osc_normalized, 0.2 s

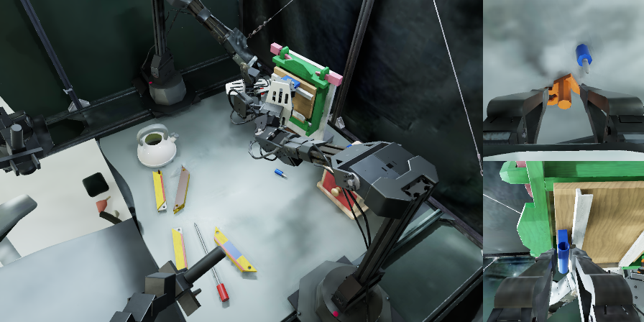R 182 -10 276, 79 61 -5, -5 -2 -100, 12. L 215 242 34, 11 22 -97, -90 43 0, 34. Camera -311 -529 794, 35 55 -76, 84 -55 -1

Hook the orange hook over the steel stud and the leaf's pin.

[0.000, 0.000, 0.000, 0.000, 0.000, 0.000, 1.00, 0.002, -0.003, 0.000, 0.000, 0.000, 0.000, -0.11]
